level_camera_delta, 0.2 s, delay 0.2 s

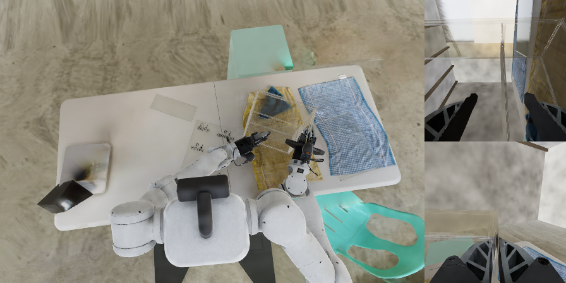R 384 984 401, 35 -3 94, 94 -2 -35, 3. L 250 1173 429, 90 -1 43, 1 100 0, 62. Camera 1291, -1 95 32, 100 1 0

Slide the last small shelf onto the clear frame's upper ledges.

R500500500500500500497 L449504474499500501520
